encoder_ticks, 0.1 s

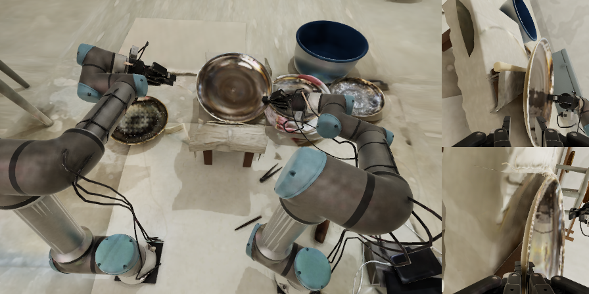R joints 65 -82 109 -109 -20 -26, 610 -166 312, 36 87 -33, -17 41 89, 8. L joints 91 -75 92 -125 -152 -180, 619 219 378, 17 -88 -45, -26 -48 84, 34. Camera -99 -19 1018, 55 3 -84, 7 -100 1
2786,1111,3288,808,1823,1747,8,3088,1191,3096,628,324,-2,34

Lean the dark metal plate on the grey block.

2787,1111,3291,808,1823,1747,0,3089,1191,3096,628,324,-2,34
